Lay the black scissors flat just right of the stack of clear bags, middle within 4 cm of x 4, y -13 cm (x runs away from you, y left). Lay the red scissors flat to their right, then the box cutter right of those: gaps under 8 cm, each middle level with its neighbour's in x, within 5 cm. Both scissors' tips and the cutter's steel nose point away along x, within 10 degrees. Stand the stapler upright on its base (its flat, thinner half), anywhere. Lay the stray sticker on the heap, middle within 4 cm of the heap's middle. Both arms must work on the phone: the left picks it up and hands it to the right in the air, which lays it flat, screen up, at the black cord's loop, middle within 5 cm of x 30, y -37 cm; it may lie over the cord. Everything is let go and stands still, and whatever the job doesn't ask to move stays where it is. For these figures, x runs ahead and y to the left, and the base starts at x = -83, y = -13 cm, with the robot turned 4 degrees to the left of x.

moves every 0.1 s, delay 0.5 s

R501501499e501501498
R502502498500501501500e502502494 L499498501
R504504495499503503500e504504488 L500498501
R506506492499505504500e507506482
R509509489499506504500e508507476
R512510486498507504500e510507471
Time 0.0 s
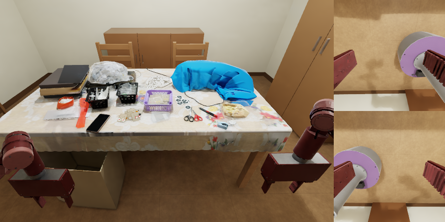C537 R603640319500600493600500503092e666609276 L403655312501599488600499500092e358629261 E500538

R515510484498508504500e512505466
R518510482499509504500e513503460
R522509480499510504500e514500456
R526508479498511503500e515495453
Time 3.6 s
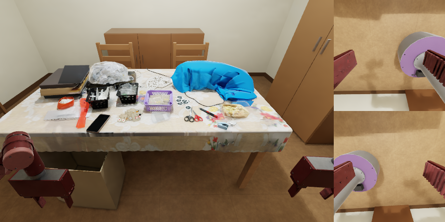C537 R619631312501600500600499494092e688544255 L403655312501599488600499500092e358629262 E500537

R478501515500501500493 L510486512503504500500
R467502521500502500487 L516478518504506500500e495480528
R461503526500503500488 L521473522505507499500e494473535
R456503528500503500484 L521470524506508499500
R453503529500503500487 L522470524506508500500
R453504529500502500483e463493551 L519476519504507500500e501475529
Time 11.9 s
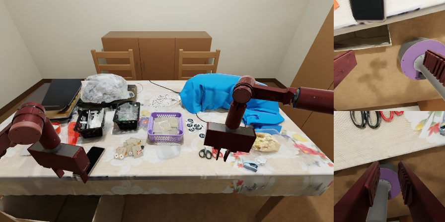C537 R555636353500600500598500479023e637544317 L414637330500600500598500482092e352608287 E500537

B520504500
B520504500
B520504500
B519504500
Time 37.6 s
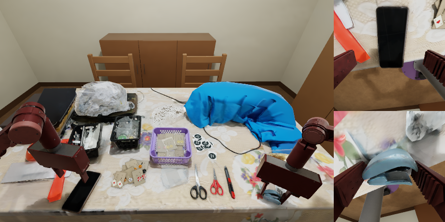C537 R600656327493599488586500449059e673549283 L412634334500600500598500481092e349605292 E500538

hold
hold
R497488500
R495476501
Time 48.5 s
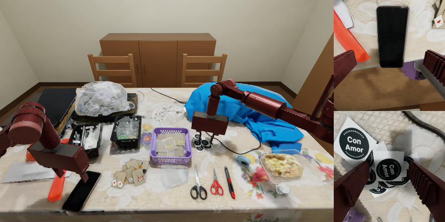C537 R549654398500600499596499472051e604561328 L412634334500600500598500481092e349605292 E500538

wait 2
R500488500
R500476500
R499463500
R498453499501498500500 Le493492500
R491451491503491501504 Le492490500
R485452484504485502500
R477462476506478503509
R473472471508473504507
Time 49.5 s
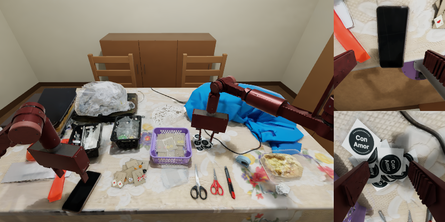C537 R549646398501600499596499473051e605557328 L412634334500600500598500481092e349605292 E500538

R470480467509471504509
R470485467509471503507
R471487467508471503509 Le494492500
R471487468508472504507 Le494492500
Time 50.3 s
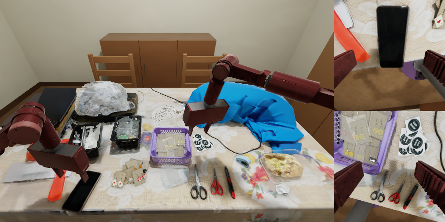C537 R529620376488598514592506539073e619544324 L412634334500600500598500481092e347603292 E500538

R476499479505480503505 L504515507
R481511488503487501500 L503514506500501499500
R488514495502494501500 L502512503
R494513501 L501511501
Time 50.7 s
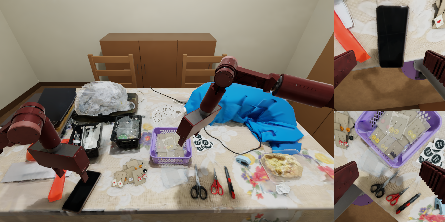C537 R516614362475595518566503575087e622543323 L412634335500600500598500481092e346602292 E500538

R497507501 L500506500
R499502499
hold
hold
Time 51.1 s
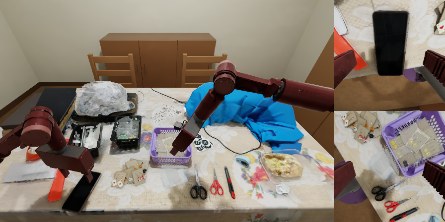C537 R508615357467593518548500588091e622544323 L414640337501600500598499480092e347603291 E500538

L499512499
L499524499500500501500
L499529498
L499530498
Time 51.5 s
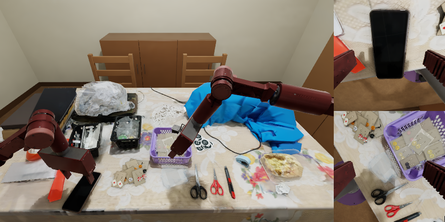C537 R507617356467593518548500588091e622546324 L414642337501600500598499480092e347604290 E500538

L499522499
L500515499e503509494
L500507500e503507497
L500502500
L500500500500500500460
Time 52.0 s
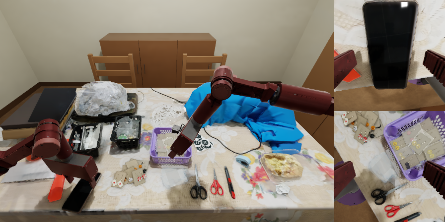C537 R507617356467593518548500588091e622546324 L414653337500600500598500480092e346607287 E500538

L500500500500500500460
L500500500500500500460
L500500500500500500460
L499500500500500500460
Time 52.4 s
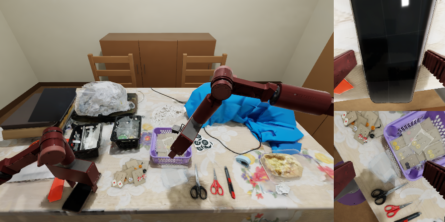C537 R507617356467593518548500588091e622546324 L413657337500600500598500480092e346609285 E500538

hold
hold
hold
hold
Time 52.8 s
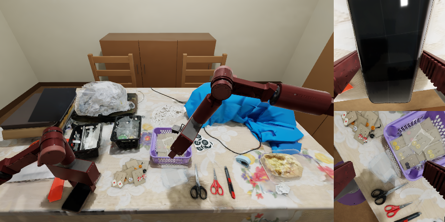C537 R507617356467593518548500588091e622546324 L414657337500600500598500480076e346609285 E500538

L501489496
L501477492
L505465491500498500490
L509456491500496500490
L525463503500486500490
L540474516500476500490
L546484523500473500490
L549490526501472500490
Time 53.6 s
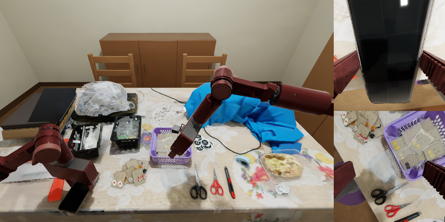C537 R507617356467593518548500588091e622546324 L414649334499600499598500482076e349608288 E500538

L550491526501472500490
L548491526500472500490
L548492526500472500490e542483525
L549492526500472500490e542481523
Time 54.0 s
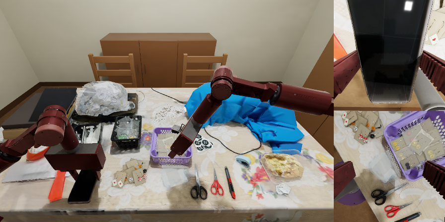C537 R507617356467593518548500588091e622546324 L429636339500600499599500514076e361605301 E500538

L547491526500473500490
L549491525500473500490
L551493522500478500490
L553495518500484500490
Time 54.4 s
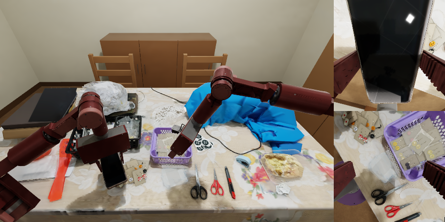C537 R507617356467593518548500588091e622546324 L449633350499600500583501556076e381602312 E500538

L551496513500491500490
L548498509500497500490
L537499501
L525499495
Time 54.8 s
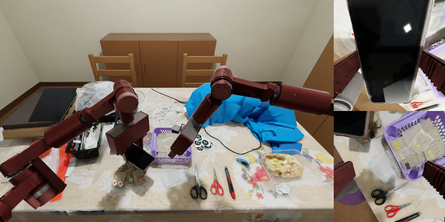C537 R507617356467593518548500588091e622546324 L470630361499600499555501583076e401594320 E500538

L513500496e505493501
L503500499e497495502
hold
hold
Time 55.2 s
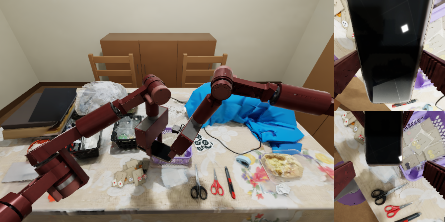C537 R507617356467593518548500588091e622546324 L490629365499600499548501588076e417587322 E500538

hold
hold
R496509500
R493518500500500499500
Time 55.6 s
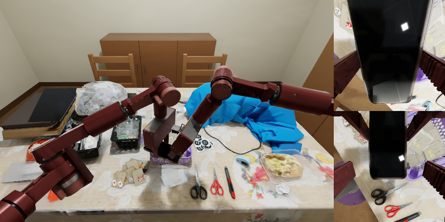C537 R507617356467593518548500588091e621546324 L493629364499600499548501588076e420585322 E500538

R492522501
R492523503
R494518502
R495512501
R498506501
hold
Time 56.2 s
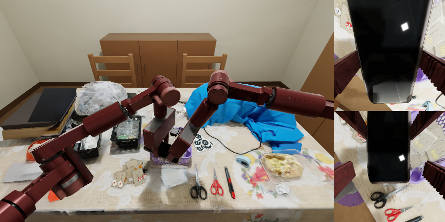C537 R505622357468593518548500588091e620548325 L493629364499600499548501588076e420585322 E500538

R500500500500500500460
R500500500500500500460
R500500500500500500460
R500500500500500500460
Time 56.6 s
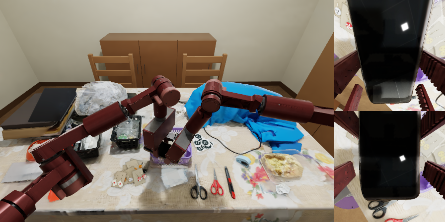C537 R503629358468593518548500588091e617552326 L493629364499600499548501588076e420585322 E500538

R500500500500500500460
hold
hold
hold
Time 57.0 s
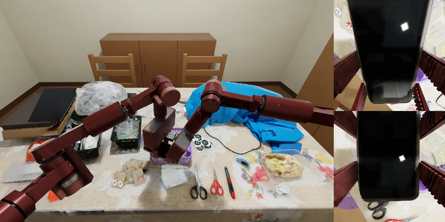C537 R503629358468593518548499588076e617552326 L493629364499600499548501588076e420585322 E500538

hold
L500500500500500500517
L500500500500500500517
L500500500500500500511
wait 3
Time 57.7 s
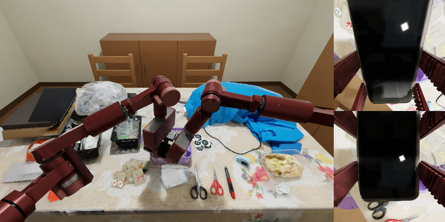C537 R503629358468593518548499588076e617552326 L493629364499600499548501588081e420585322 E500538

L497488502
L493476503
L479471501
L466470498
R513501506500499500490 L455479493e458498504
R526502512500498500490 L448488488e450505501
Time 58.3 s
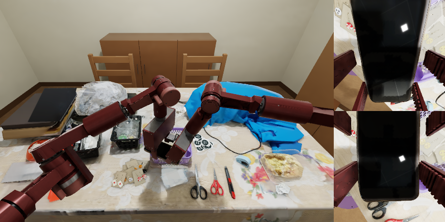C537 R504630358468593518548499588076e617552326 L492627364499600500548501588093e419584323 E500538

R538503519500498500490 L446491488
R545503522500497500490 L451492488
R550503524500497500490 L459494491
R552504524500497500490 L469496492e467497496
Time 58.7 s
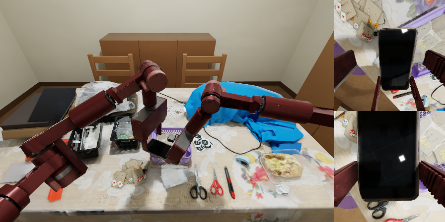C537 R504630358468593518547499588076e618552325 L482617364500600500548501588093e412582324 E500538

R553504524500498500490 L483498496e477492499
R553504524499498500490 L496499500
R552504524499497500490
R552503525500497500490
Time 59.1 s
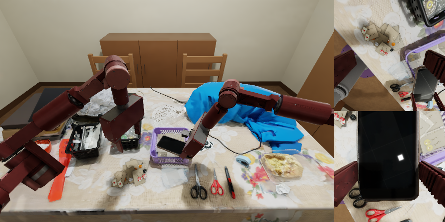C537 R523631367467593516541499591076e631554320 L458612358499600500548500588093e393584323 E500538

R552503524500497500490 Le492491501
R552504524500497500490 Le490489501
R552504524500498501490
R552504524499498501490
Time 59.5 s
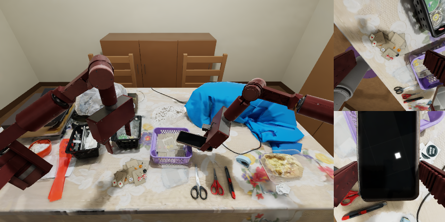C537 R545632378467593514536499593076e643556314 L454612357499600499548501588093e386582322 E500538

R552504524499497500490
R552503524500497500490
R552506524500498500490 Le492491500
R551508524500497500490 Le492490501
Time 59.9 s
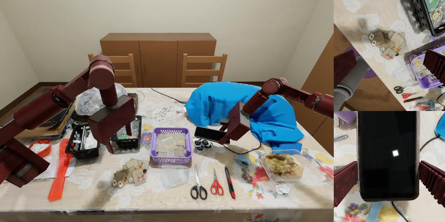C537 R567634389465593512531499595076e650558309 L454612357499600499548501588093e385580323 E500538

R540523518
R531536514499499500490
R517536507
R506532502
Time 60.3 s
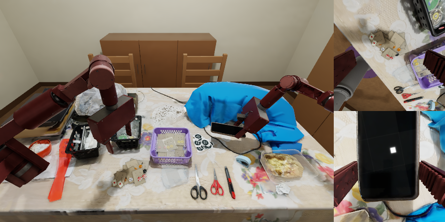C537 R587635398465593511527499596076e651560308 L455612357499600499548501588093e385580323 E500538

R500517501
R500505500 Le495495500
Le496496500
hold
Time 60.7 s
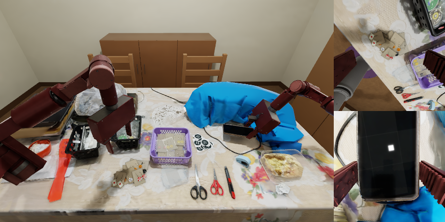C537 R605649405465593509524500597076e648565310 L454612357499600499548501588093e383578323 E500538

hold
hold
R499504499
R499508499
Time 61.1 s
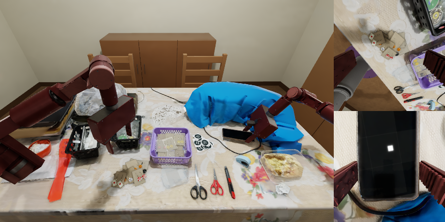C537 R605653405465593508524500597076e646568311 L455612357499600499548501588093e382577323 E500538

R500510499
R500511499
R500506500
hold
R500500500500500501517
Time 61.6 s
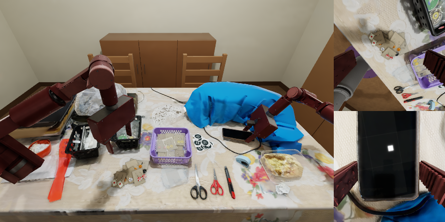C537 R605654406465593509524500597075e646568311 L454612357499600499548501588093e382577323 E500538

R500500500500500501517
R500500500500500500510
hold
hold
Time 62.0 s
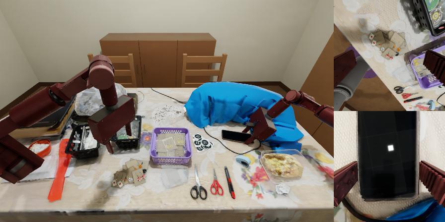C537 R605656406465593509524500597076e646569311 L454612357499600499548501588093e382577323 E500538

hold
hold
hold
hold
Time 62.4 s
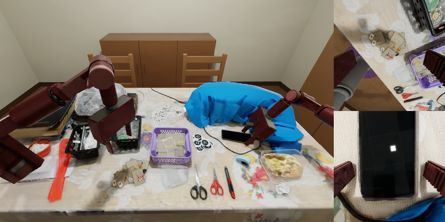C537 R605656406464593509524500597092e646569311 L454612357499600499548501588093e382577323 E500538

hold
R503490499
R507481498
R510472494
R514465491
R515463483
R514463476
R512466472
R512470472
R509477477
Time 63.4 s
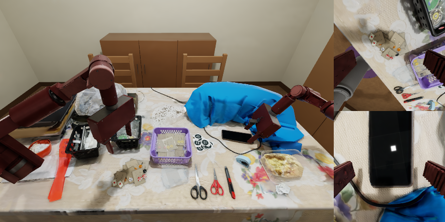C537 R608646404464593509523500597092e651565307 L454612357499600499548501588093e382577323 E500538

R508483482
R504491491
R501498498
hold
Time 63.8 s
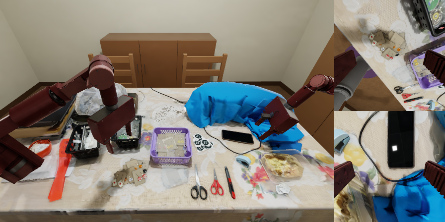C537 R613631392463593509523500597092e661558299 L454612357499600499548501588093e382576323 E500538

hold
hold
hold
hold
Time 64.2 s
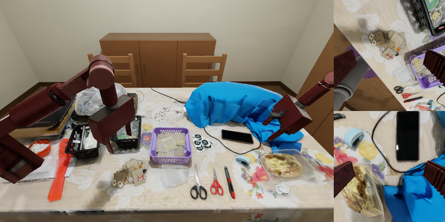C537 R615626388464593509523500597092e666556294 L455612357499600499548501588093e382576323 E500538

hold
hold
hold
hold
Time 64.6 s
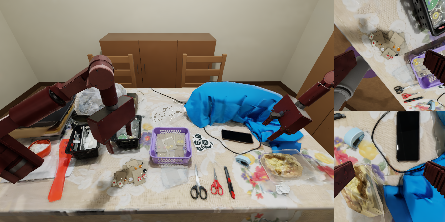C537 R615627388464593509523500597092e666556294 L454612357499600499548501588093e382576323 E500538

hold
hold
hold
hold
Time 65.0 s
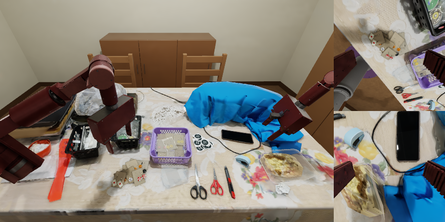C537 R615627388464593509523500597092e666556294 L454612357499600499548501588093e382576323 E500538

hold
hold
hold
hold
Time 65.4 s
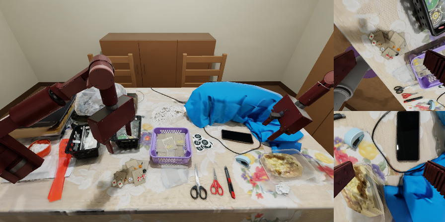C537 R615627388464593509523500597092e666556294 L454612357499600499548501588093e382576323 E500538

done
